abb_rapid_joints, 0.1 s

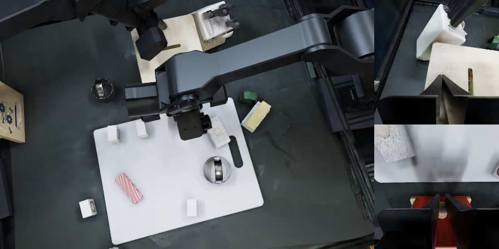R joints -1 126 99 -61 14 -96, 94 -50 54, 25 -1 -97, 1 100 -1, 9. L joints 26 131 114 -38 16 18, 257 -48 123, 4 -61 -79, -99 -12 4, 0. Camera -119 -11 704, 23 -6 -97, -25 -97 0
T_ROB_R: MoveAbsJ [-0.5,126.4,99.3,-61.4,14.3,-96.5], vmax, fine, tool0;
T_ROB_R: g_MoveTo 9.1;
T_ROB_L: MoveAbsJ [26.1,131.0,113.8,-38.3,16.4,18.4], vmax, fine, tool0;
T_ROB_L: g_MoveTo 0.0;

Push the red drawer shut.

T_ROB_R: MoveAbsJ [-1.1,126.6,99.5,-61.3,14.6,-97.3], vmax, fine, tool0;
T_ROB_R: g_MoveTo 8.6;
T_ROB_L: MoveAbsJ [26.0,132.6,115.6,-40.4,16.8,18.5], vmax, fine, tool0;
